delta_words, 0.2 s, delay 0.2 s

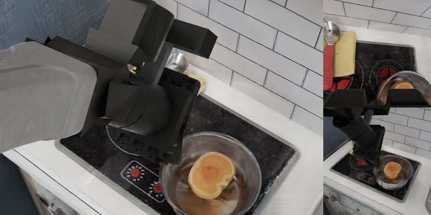R 13 554 316, 47 82 33, 79 -23 -57, 5. Camera 596, 0 82 58, 100 0 0

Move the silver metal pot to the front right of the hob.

R left 1 down 8 near 3 tipaway 0 close 5
